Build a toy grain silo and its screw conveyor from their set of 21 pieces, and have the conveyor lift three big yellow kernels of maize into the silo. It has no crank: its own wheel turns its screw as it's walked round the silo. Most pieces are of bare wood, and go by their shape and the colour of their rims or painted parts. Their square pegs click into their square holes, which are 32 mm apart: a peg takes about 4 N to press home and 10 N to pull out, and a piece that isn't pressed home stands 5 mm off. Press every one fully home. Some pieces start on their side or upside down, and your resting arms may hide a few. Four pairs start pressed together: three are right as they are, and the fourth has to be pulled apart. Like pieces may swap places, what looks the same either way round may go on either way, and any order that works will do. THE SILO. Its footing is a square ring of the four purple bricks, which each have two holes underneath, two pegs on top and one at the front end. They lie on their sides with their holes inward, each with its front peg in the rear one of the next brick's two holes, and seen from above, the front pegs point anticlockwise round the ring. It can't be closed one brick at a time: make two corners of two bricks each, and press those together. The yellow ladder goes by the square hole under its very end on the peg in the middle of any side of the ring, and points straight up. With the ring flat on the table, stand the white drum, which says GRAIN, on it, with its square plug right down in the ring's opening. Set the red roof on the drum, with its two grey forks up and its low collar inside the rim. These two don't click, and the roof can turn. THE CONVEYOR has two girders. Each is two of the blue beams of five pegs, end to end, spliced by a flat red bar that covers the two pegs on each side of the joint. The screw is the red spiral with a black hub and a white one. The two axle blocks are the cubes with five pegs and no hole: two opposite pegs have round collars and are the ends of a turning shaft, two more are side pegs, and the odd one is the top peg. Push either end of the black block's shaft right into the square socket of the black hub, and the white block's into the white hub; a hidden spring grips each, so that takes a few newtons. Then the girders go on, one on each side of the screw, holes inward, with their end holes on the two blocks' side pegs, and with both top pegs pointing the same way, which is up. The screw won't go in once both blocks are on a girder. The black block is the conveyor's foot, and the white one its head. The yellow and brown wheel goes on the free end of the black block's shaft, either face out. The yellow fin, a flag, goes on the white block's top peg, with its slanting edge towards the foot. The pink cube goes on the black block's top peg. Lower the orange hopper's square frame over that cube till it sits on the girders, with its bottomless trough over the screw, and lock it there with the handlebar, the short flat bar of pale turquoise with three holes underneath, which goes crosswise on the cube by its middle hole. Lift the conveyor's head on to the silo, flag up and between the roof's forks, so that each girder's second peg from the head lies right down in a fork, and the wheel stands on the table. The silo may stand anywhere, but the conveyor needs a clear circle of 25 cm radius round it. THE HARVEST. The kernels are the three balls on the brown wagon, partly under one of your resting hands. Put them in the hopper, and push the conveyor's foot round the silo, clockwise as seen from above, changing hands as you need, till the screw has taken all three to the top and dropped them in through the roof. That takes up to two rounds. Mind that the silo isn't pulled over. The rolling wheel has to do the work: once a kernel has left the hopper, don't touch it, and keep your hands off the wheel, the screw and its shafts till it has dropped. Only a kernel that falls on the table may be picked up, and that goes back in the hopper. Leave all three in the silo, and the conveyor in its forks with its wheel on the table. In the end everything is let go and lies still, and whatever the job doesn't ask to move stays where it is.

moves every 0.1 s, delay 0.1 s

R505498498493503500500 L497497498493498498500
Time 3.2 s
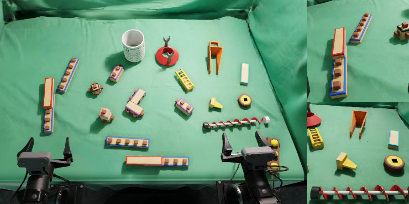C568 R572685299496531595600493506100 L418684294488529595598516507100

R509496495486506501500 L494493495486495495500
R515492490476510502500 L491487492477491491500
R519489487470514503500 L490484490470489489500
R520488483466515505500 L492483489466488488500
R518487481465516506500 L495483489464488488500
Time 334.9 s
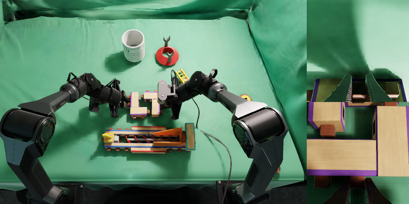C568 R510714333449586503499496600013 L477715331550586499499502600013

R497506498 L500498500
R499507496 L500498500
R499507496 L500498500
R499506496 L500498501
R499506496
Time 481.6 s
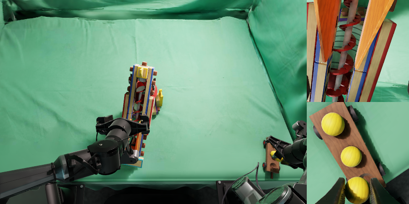C568 R608700281507600503581496442023 L481675307515577562402521498099

R490452569507470485490 L469485517493466474500
R481455569507471487490 L468486515493466474500
R469459565507471489490 L467487513493465474500
R461461562507472490490 L467488511493465474500
R451464555507472491490 L467489509494465474500
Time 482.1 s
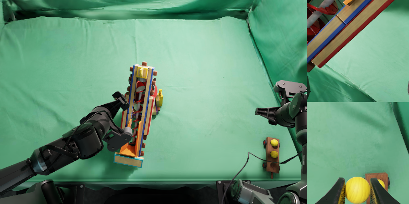C568 R599682312519596522598483486023 L467668314513577563431552450099

R444466550507473492490 L467490508494466474500
R437469542507474493490 L467491506495466475500
R433471536507474493490 L467492505495465475500
R429474527507475494490 L468493503496465474500
R426476521507475495490 L467494501496465474500
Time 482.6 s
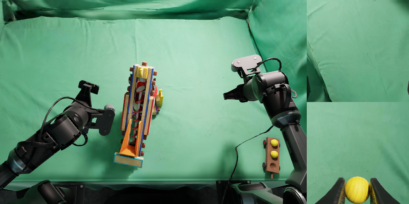C568 R575675329516592536595476521023 L454665316509577563477563426099

R424479512506476495490 L468495498496465474500
R422481505506476496490 L469497497496465474500
R422484496505477496490 L470500494496465475500
R423485490505477496490 L470503492496465475500
R425488481505477496490 L471505490496465475500
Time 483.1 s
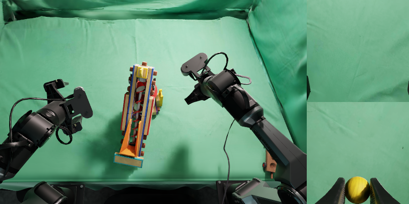C568 R537671330504589546576468556023 L439661316504576565542558430099

R427489475505477496490 L472506489497464475500
R430492467505477496490 L474507487497464475500
R432493463505478497490 L474508486497464475500
R436495456504478497490 L476509485498464475500
R440496452504478496490 L478510484498465476500
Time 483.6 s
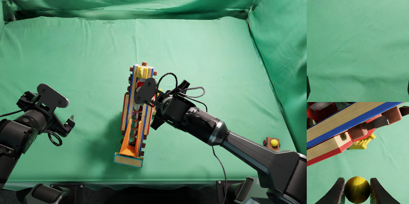C568 R510673317493588548552462577023 L428662311498577564583537458099

R447497449505479496490 L481510484498466477500
R453499448505481496490 L482511484499468478500
R465498455504484497490 L486510486499473481500
R474497462504487498490 L490510488499478485500
R485495475503492499490 L494508491499484489500
